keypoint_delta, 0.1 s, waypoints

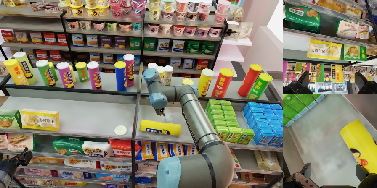R 180 848 763, 39 92 11, -57 33 -75, 87. L -496 735 412, -27 46 85, -95 -1 -30, 88. Camera 939, 2 69 72, 100 -3 0

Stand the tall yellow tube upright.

R466504467496510495547474447 L500501501
